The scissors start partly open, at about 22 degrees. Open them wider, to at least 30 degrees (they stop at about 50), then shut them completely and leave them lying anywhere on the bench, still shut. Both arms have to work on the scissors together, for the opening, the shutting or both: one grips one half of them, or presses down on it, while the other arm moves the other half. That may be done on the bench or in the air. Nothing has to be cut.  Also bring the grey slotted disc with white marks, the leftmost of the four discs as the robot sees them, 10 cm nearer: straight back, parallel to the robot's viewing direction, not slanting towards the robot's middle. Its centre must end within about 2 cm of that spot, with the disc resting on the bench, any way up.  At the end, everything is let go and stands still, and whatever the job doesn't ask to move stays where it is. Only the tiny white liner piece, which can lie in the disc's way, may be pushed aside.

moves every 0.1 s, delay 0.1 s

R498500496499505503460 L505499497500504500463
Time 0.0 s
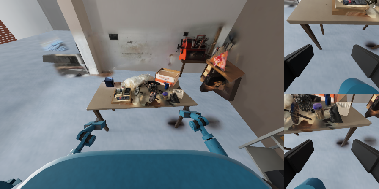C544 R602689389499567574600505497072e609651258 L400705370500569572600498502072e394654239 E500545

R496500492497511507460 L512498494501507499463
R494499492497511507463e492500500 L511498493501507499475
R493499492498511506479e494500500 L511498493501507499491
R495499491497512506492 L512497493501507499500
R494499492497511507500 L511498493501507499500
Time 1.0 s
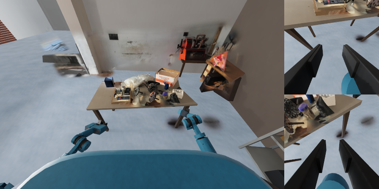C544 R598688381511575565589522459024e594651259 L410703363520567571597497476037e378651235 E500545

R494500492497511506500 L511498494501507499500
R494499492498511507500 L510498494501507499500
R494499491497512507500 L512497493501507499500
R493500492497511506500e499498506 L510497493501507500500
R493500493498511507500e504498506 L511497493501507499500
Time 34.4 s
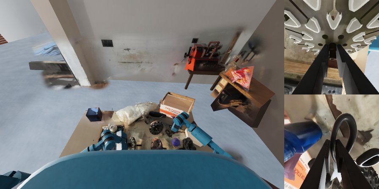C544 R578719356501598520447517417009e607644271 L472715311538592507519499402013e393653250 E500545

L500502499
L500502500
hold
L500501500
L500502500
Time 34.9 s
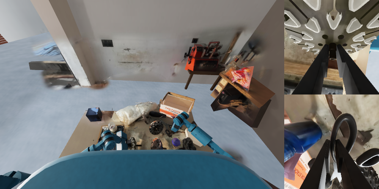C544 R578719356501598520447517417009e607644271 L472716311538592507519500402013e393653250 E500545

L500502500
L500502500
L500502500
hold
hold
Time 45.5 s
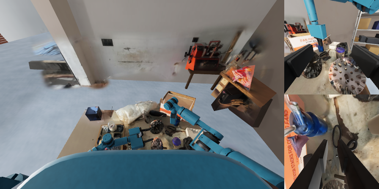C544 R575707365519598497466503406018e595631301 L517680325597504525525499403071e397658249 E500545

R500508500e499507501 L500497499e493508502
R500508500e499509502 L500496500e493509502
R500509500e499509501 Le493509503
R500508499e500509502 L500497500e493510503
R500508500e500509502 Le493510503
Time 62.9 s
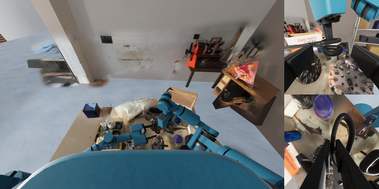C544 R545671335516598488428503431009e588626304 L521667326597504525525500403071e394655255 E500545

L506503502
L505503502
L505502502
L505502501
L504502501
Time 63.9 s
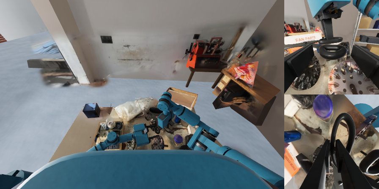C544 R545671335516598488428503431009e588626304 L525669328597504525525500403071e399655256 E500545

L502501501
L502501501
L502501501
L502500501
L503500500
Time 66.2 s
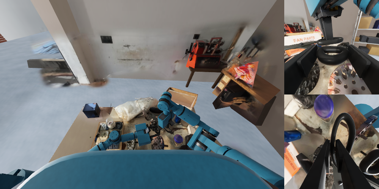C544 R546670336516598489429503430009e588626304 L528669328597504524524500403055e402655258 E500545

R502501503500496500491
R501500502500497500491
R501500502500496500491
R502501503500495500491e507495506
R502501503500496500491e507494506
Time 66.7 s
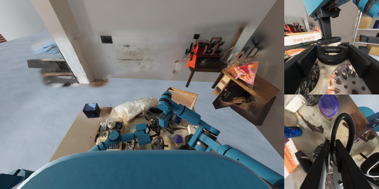C544 R547671337517598490435503424009e590625305 L528669328597504524524500403055e402655258 E500545

R502500503500497500491
R502500502500497500491
R501500502500497500491
R501500502500497500491
R501501502500497500491
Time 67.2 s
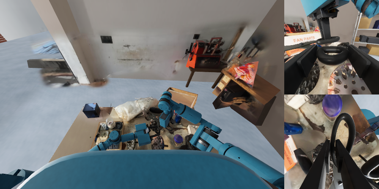C544 R547670338517598491440503420009e592623307 L528669328597504524524500403055e402655258 E500545

R501501503500497500491
R501500503500497500491
R501500502500497500491
R501501502500497500491
R502501502500497500491
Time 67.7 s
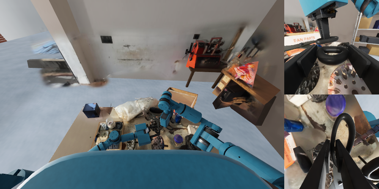C544 R548670339518598492445503417009e592622307 L528669328597504524524500403055e402655258 E500545

hold
hold
hold
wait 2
R498500497500504499491
R496500494501509499491
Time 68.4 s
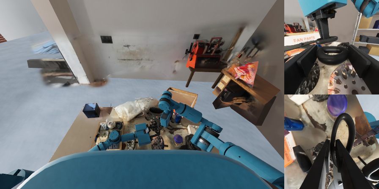C544 R548670340518598492446503416009e592622307 L528669328597504524524500403055e402655258 E500545

R495501492501513500491
R494501491500515500491
R496501493500510500491
R496500494500509501491
R495500493500511500491
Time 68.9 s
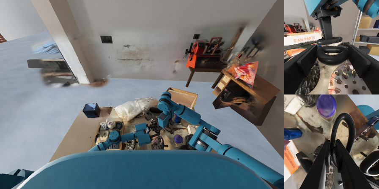C544 R546670336516598489430504429009e590624305 L528669329597504524524501403055e402655258 E500545

R494501493500511500491
R496501496500506500491
R497501497500505500491e502499502
R496501496500507500491e502499502
R497500496500507500491
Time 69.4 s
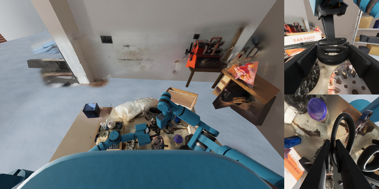C544 R544671333515598487419504442009e588626304 L528669328597504524524500403055e402655258 E500545

R497500497500507500491
R496501497500505501491
R497501497500505500491
R497501497500505500491
R497501498500505500491e502498503
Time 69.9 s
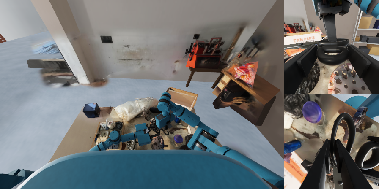C544 R542670332513598486413504451009e587626303 L528669328597504524524501403055e402655258 E500545

R497500498500504500491e504497504
R498500499500503500491
R498501498500503500491
R499501498500503500491
R498500499500503500491
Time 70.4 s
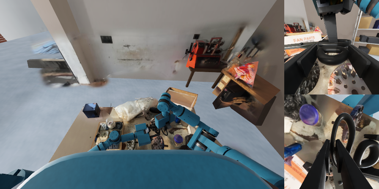C544 R541670331512598485410505457009e588626304 L528669328597504524524500403055e402655257 E500545

R498500499500503500491
R498501499500503500491e504498503
R498501498500503500491e505497504
R498500499500503500491
R498500499500503500491
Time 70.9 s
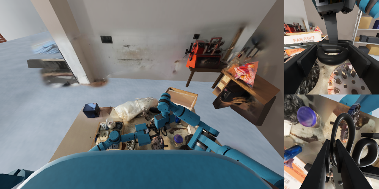C544 R540671330511598484408505462009e588625304 L528669328597504524524500403055e402655257 E500545

R498501499500503500491
R497501499500504500491
R498500499500505500491
R499500499500503500491e504498503
Re504498503
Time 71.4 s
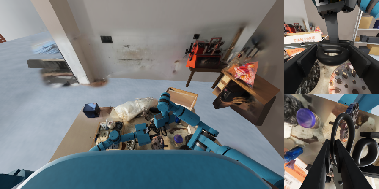C544 R540670330511598484406505467009e588625304 L528669329597504524524500403055e402655257 E500545

hold
hold
hold
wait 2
L501500500500500500517
L500500500500500500518
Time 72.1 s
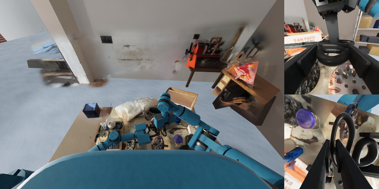C544 R540671330511598484405505468009e589625305 L528669329597504524524500403058e401655257 E500545

L500500500500500500510
hold
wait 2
L494500498
L488500497
L486501496
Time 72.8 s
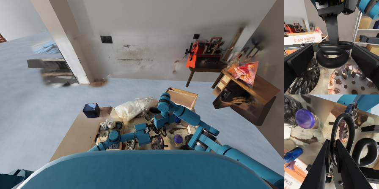C544 R539670330511598483405505468009e589625305 L527668328597503524524500403071e401655257 E500545

L488501497
L488500497
L487498497
L487498496
L488498496
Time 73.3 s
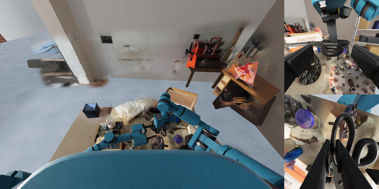C544 R539670330510598483405505468009e589625305 L521667327597503524524500403071e395655255 E500545

L489498497
L490498498
L492498498
L493499498
L494498498
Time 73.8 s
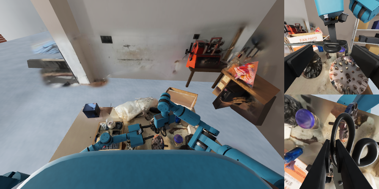C544 R539670330510598483405505468009e589625305 L515666325597503524524500403071e389655254 E500545

L494498498
L494498498
L495498498
L495499499
L496499499
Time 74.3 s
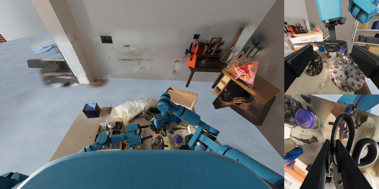C544 R539670330510598483405505468009e589625305 L512664325597503524524500403071e386654253 E500545

L497499499
L497499499
L497500499
L497500499
L497499499
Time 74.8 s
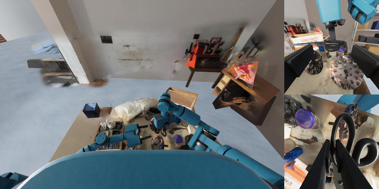C544 R539670330510598483405505468009e589625305 L511664324597503524524500403071e384654252 E500545

L498499499
L498500499e502501496
L498500499e502501496
L498500500
L498500500
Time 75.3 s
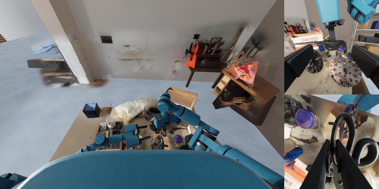C544 R539670330510598483405505468009e589625305 L509664324597504524524500403071e383654251 E500545

L498499499
L498499499
L498500499
L498500499
L498500500
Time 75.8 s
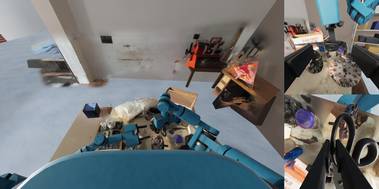C544 R539670330510598483405505468009e589625305 L509662323597503524524500403071e383654251 E500545

hold
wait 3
R505500503500502500491
R510500506500503500491
R512500507500504500491
R513500507500504500491
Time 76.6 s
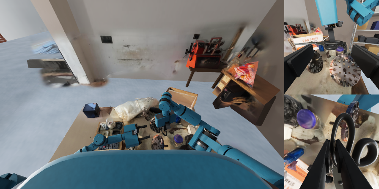C544 R541670331510598483405504470009e590625305 L508662323597503524524500403071e382654251 E500545

R513500507500503501491
R512499507500503501491
R513500506500504500491
R513500507500504500491
R513500507500504500491
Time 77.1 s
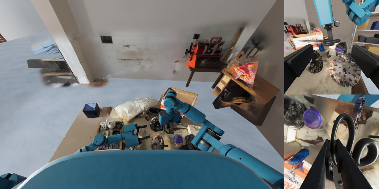C544 R548670334508598483403504477009e595625305 L508662323597503524524500403071e382654251 E500545

R512501507500504500491
R512501507499504500491
R513500507499504500491
R513501507500503500491
R513503507500503500491
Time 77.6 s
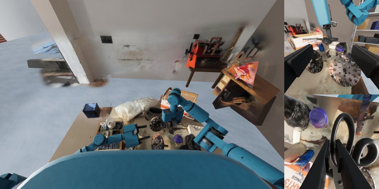C544 R554670338507598481401503483009e600624306 L508662323597503524524500403071e382654251 E500545

R513503507500504500491
R512503507500504500491
R512503507500503500491
R513502507500503500491
R512504507500503500491
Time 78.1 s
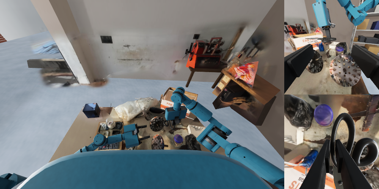C544 R561671341505598481401503490009e604624306 L508662323597503524524500403071e382654251 E500545

R511507506500503500491
R511507506500503500491
R512507506500503500491
R512507506500503500491
R511507506500503500491
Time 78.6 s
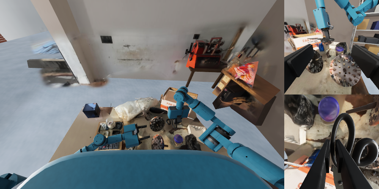C544 R566674345504598481400503495009e608624305 L508662323597503524524500403071e382654251 E500545

R509510505
R508512504500502500491
R507512503
R507512503500502500491
R507513504
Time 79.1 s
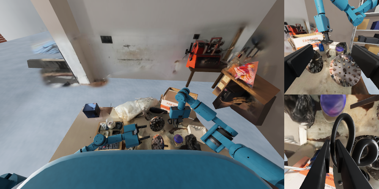C544 R571679348503598481400503499009e611624304 L508662323597503524524500403071e382654251 E500545

R507512504499502500491
R505513502
R504514501
R504514501
R503514502e496506495
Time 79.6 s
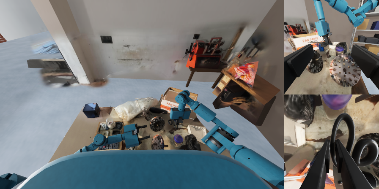C544 R573686349502598480400502501009e612625303 L508662323597503524524500403071e382654251 E500545

R503514501500501499491e495506495
R501514500
R501514501
R501515501
R501515500
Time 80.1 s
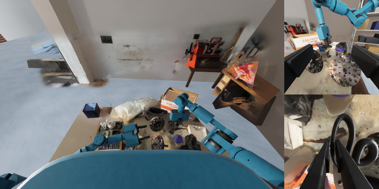C544 R575693350503598481400503502009e611627301 L508662323597503524524500403071e382654251 E500545

R501514500
R501514500
R501515500
R501515500
R501513500
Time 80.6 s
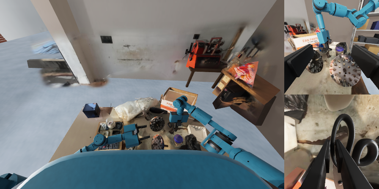C544 R575700351503598481400503502009e610628300 L508662323597503524524500403071e382654251 E500545

R501512499
R500511499
R500510500
R500508500
R500507500
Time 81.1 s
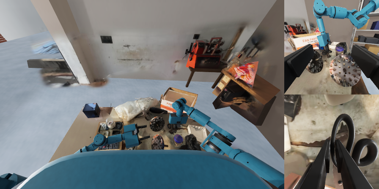C544 R575706351503598480400503502009e608629299 L508662323597503524524500403071e382654251 E500545

R500507500
R500507500
R500506500
R500505500
R501505500
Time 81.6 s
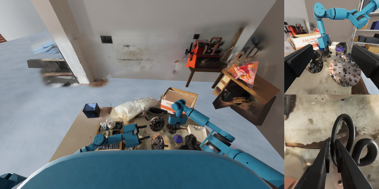C544 R575709351503598480400503503009e607630299 L508662323597503524524500403071e382654251 E500545

R500505500
R500504499
R500504500
R500504500
R500503500
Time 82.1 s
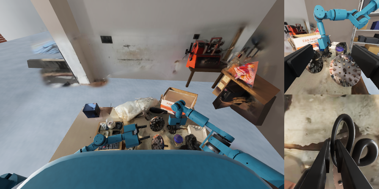C544 R575711351503598480400503503009e607630299 L508662323597503524524500403071e382654251 E500545

R500503500
R500503500
R500503500
R500502500
R500502499
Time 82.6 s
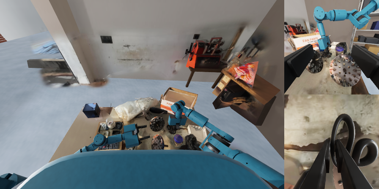C544 R575712351503598480400503503009e606630299 L508662323597503524524500403071e382654251 E500545

R500503500
R500503500
R500503500
R500503500
R500503500
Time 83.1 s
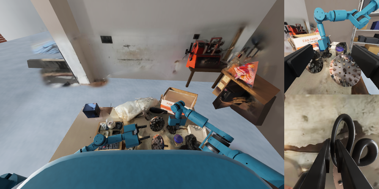C544 R575714351503598480400503503009e606630299 L508662323597503524524500403071e382654251 E500545

hold
hold
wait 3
R500500500500501501514
R500500500500501500509
hold
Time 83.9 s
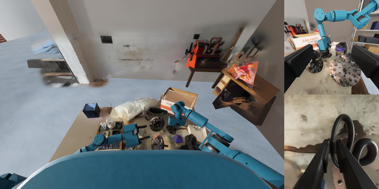C544 R575714351503598480400503503017e606630299 L508662323597503524524500403071e382654251 E500545

hold
hold
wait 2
R500495500
R500489500
R500490500
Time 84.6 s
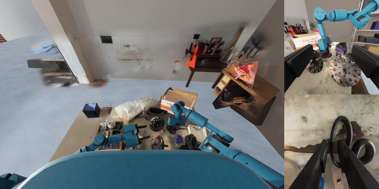C544 R575713350503598480400503503018e606630299 L508662323597503524524500403071e382654251 E500545

R501490501
R500488500
R500487500
R500486501
R500486501
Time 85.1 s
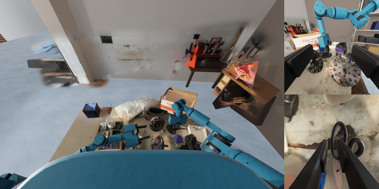C544 R575707350503598480400504503018e608630299 L508662323597503524524500403071e382654251 E500545

R500491501
R500492499
R500488498
R500486499
R500487499
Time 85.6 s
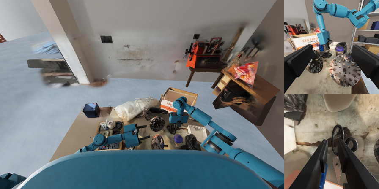C544 R575700350503598480400504503018e610629300 L508662323597503524524500403071e382654251 E500545

R499487498
R500487498
R500488499
R500488498
R500487497e499503498
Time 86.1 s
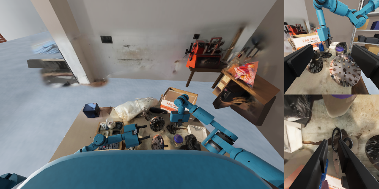C544 R575693348503598480400504503018e611628300 L508662323597503524524500403071e382654251 E500545

R499487497e498503498
R498487497
R499487497
R499487497
R500488497
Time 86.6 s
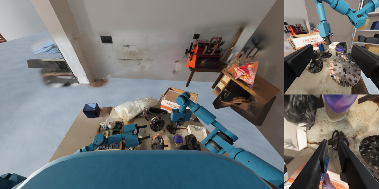C544 R575686347503598480400504503018e611628300 L508662323597503524524500403071e382654251 E500545

R500493499
hold
hold
hold
hold
